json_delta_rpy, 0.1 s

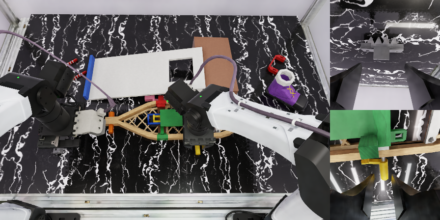R 222 -116 39, 17 -10 -98, 0 -99 10, 28. L 239 276 83, 3 -2 -100, -100 -2 -3, 70. Camera -10 -11 724, 45 -1 -89, 0 -100 1

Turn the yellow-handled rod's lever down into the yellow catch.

{"right": {"position": {"x": 0.1, "y": -0.4, "z": -2.5}, "rotation": {"roll": -0.2, "pitch": -0.1, "yaw": 0.2}, "grip": 0.33}, "left": {"grip": 0.81}}
